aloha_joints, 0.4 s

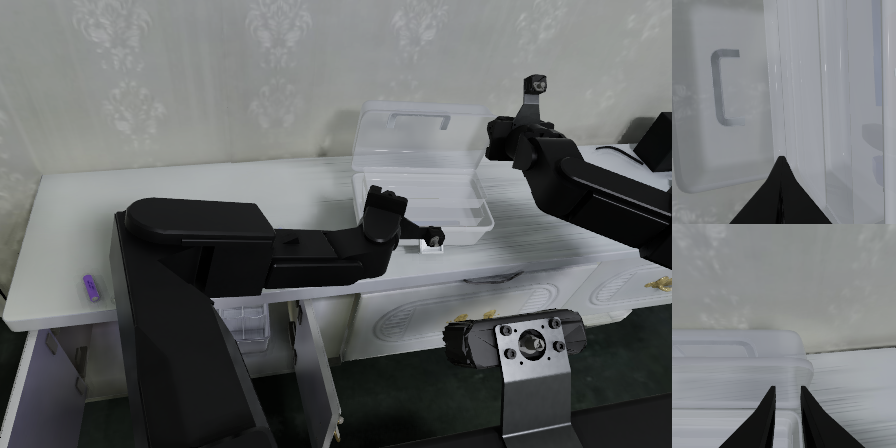R joints -76 51 79 -108 -77 -61 28, 691 -291 549, 92 -10 -37, -10 -99 0, 19. L joints 75 -12 -106 89 -6 12 -51, 651 -100 436, 87 -46 -18, -17 8 -98, 0. Torso joints 274. Base. Camera 81 193 1022, 64 -23 -73, -21 -97 12
[1.312, -0.216, -1.843, 1.555, -0.105, 0.212, -0.893, 0.00, -1.333, 0.898, 1.378, -1.888, -1.336, -1.072, 0.493, 0.19, 0.274, 0.000, 0.000, 0.000]

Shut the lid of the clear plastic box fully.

[1.311, -0.217, -1.849, 1.555, -0.091, 0.195, -0.894, 0.00, -1.571, 0.828, 1.460, -1.747, -1.410, -0.977, 0.894, 0.20, 0.274, 0.000, 0.000, 0.000]
